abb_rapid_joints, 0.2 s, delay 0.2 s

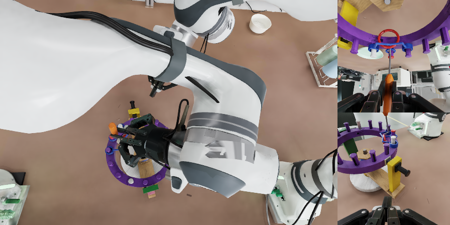R joints 15 30 31 -109 38 119 -125, 302 -7 154, -61 43 -66, 57 82 1, 3. L joints -54 42 -46 -85 39 53 8, 126 88 254, 33 80 -50, -93 37 0, 16. Camera -3 7 706, 38 -11 -92, -4 -99 10
T_ROB_R: MoveAbsJ [15.4,29.6,30.8,-109.0,37.9,119.1,-124.9], vmax, fine, tool0;
T_ROB_R: g_MoveTo 2.8;
T_ROB_L: MoveAbsJ [-54.4,41.8,-46.4,-84.8,39.2,52.6,7.9], vmax, fine, tool0;
T_ROB_L: g_MoveTo 15.5;

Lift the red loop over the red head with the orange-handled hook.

T_ROB_R: g_MoveTo 2.5;
T_ROB_L: MoveAbsJ [-54.1,41.0,-46.5,-85.8,39.1,53.0,8.1], vmax, fine, tool0;
T_ROB_L: g_MoveTo 0.4;
